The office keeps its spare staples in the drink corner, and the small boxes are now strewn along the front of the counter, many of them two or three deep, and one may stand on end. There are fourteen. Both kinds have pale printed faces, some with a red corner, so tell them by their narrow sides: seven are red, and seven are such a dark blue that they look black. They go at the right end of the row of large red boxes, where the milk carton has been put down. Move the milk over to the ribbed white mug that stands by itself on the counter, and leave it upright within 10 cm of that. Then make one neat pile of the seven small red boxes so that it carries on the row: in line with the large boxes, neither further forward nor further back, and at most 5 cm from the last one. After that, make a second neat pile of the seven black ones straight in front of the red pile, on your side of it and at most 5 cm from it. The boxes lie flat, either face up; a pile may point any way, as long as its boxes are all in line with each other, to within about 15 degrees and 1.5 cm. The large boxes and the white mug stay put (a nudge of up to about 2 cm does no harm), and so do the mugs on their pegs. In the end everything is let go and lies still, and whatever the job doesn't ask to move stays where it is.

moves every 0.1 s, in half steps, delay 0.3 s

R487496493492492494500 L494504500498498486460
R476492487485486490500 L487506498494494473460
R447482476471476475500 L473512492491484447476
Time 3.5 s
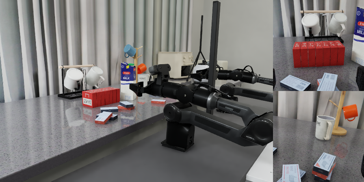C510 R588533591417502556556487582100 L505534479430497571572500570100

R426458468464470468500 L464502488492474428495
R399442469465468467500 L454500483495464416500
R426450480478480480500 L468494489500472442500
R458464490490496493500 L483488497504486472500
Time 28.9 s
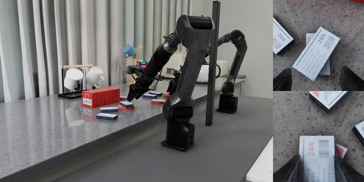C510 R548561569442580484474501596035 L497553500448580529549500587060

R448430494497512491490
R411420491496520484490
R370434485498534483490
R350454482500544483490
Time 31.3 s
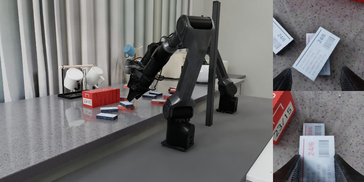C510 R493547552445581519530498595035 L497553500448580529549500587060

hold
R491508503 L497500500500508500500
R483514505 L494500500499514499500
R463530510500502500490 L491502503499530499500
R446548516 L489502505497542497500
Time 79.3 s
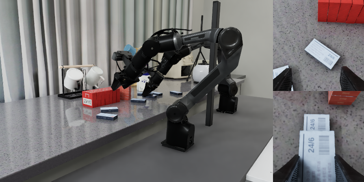C510 R512555535445581519530498595035 L483537479443569545562500579060

hold
hold
hold
hold
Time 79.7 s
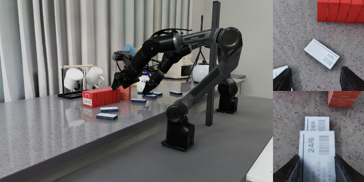C510 R512554535444581519530498595035 L483537479443569545562500579060

hold
R487504504
R474510508
R456526514
R443546521
R456552514
R474548508
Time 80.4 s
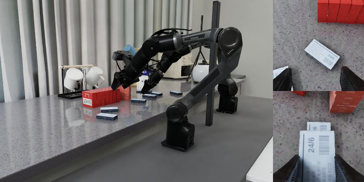C510 R509553536443580519529498596035 L483537479443569545562500579060

R489530500
R493516501
R497512503
R498512504
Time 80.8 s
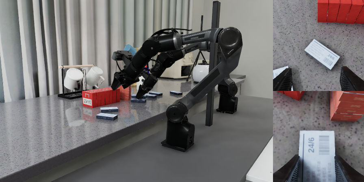C510 R504560537444581519529497596035 L483537479443569545562500579060

R498512504499502499518
R498512504499502499518
R500512503499502499511
R500510503
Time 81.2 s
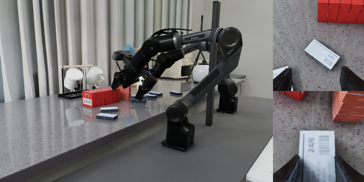C510 R503560537444581519529497596046 L483537479443569545562500579060

R501506501
R501504501
R507480499
R511454497
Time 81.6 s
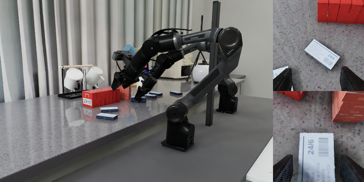C510 R503561538444581519530498595052 L483537479443569545562500579060

R529424513500504500500
R547396527499508501500
R573422565499516501508
R594462604499522501508
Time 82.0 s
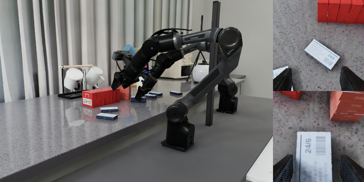C510 R505555539445581520531497595052 L483537479443569545562500579060

R597512623499524499500
R587536624500524500500
R559532591501516501500
R538524560501510501500
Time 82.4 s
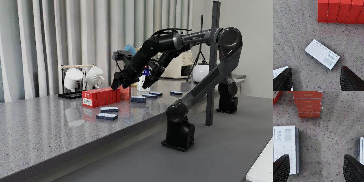C510 R520549556448581526542498591059 L483537479443569545562500579060

R516510526
R507506510
R500504503
R499504501
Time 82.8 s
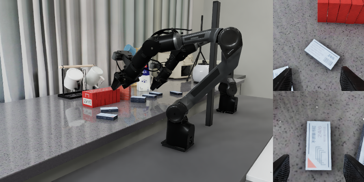C510 R527552566448580530548498588059 L483537479443569545562500579060

R500506500
R500506500
R500504500
R500504500
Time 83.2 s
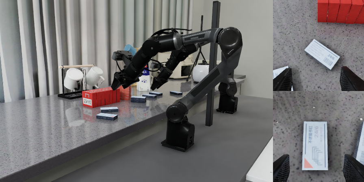C510 R527552566448580530548498588059 L483537479443569545562500579060

R500504500
R500504500
R500504500
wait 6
R491512503
R484526507
R469548513499498501500
R456562517
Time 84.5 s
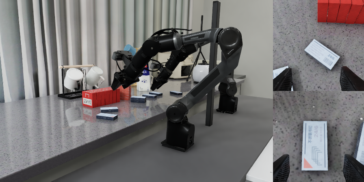C510 R527554566449581530547497588059 L483537479443569545562500579060

R461554515
R471540511
R484516507
R491502503
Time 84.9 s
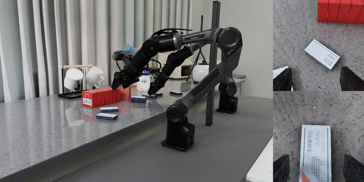C510 R521564569449581530546497589059 L483537479443569545562500579060

R496498501
hold
R499498501499502501466
R499498501499502501466
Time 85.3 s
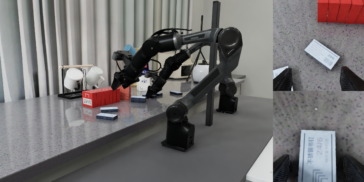C510 R520565569448580529546497589059 L483537479443569545562500579060

R500500503499502501480
R500498503499502501491
R501498501499500501491
R501498501500500500491
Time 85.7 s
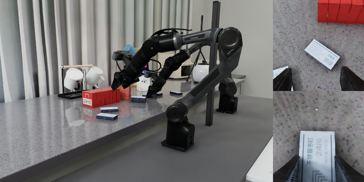C510 R519565569448580529546498589035 L483537479443569545562500579060

R500480500
R500460497
R492434469500492500490
R486414442499488501490
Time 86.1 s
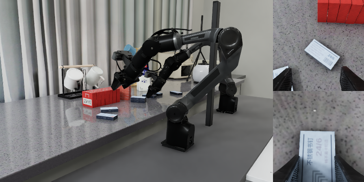C510 R519565570448580529547498588035 L483537479443569545562500579060

R476424393499480501490
R468444356499474501490
R468470351499476501490
R468492359500478500490
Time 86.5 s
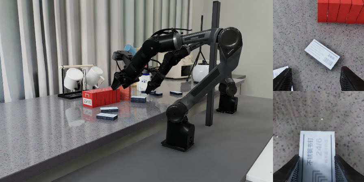C510 R516554560447581526541498591035 L483537479443569545562500579060

R479502396499486499490
R486502430497492500490
R494494462
R498488480
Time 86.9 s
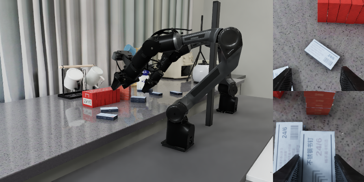C510 R511553540445581520530497595035 L483537479443569545562500579060

R500486489
R502484490
R502486490
R502486490
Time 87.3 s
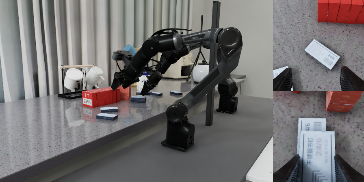C510 R510555537445581519529497596035 L483537479443569545562500579060

R502488493
R500490497
R500490500
R500492500
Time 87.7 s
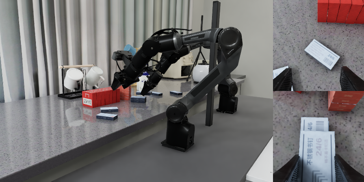C510 R510554536445581519529498596035 L483537479443569545562500579060

R500496500
hold
hold
hold
